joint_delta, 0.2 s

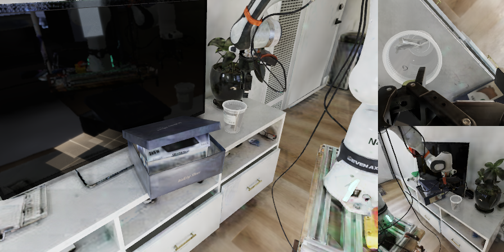R joints -28 16 -9 -129 6 147 -67, 436 -326 235, 0 1 -100, -45 89 1, 87. Camera 124 688 686, 43 -74 -51, -86 -50 0

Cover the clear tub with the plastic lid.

done
